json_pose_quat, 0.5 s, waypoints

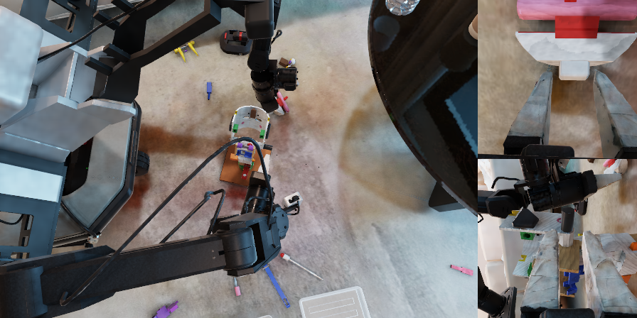R 366 -36 199, 26 95 -17, -1 -17 -99, 18. L 392 216 33, 17 7 -98, 39 -92 1, 38. Camera 298 -308 987, 0 33 -94, 100 0 0
{"right": {"position": [0.366, -0.036, 0.199], "rotation": [0.637, -0.759, 0.091, -0.096], "gripper": 0.018}, "left": {"position": [0.392, 0.216, 0.033], "rotation": [0.015, -0.976, -0.196, -0.092], "gripper": 0.038}}

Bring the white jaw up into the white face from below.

{"left": {"position": [0.394, 0.216, 0.026], "rotation": [0.016, -0.976, -0.199, -0.091], "gripper": 0.000}}
